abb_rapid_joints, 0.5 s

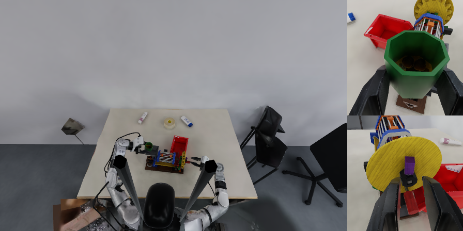R joints -52 -63 36 35 64 -13 75, 339 -151 171, 31 94 -16, 95 -30 9, 21. L joints -99 64 -55 43 -43 22 -84, 367 129 259, 22 -79 -57, -97 -22 -7, 46. Camera -49 -47 1061, 65 3 -76, 6 -100 1
T_ROB_R: MoveAbsJ [-51.9,-62.9,35.7,35.2,64.4,-12.8,74.9], vmax, fine, tool0;
T_ROB_R: g_MoveTo 20.9;
T_ROB_L: MoveAbsJ [-99.2,63.6,-55.5,42.8,-43.2,22.2,-84.0], vmax, fine, tool0;
T_ROB_L: g_MoveTo 45.8;

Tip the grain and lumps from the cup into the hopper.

T_ROB_R: g_MoveTo 20.5;
T_ROB_L: MoveAbsJ [-100.7,63.8,-55.9,41.6,-44.8,22.1,-83.6], vmax, fine, tool0;
T_ROB_L: g_MoveTo 0.8;
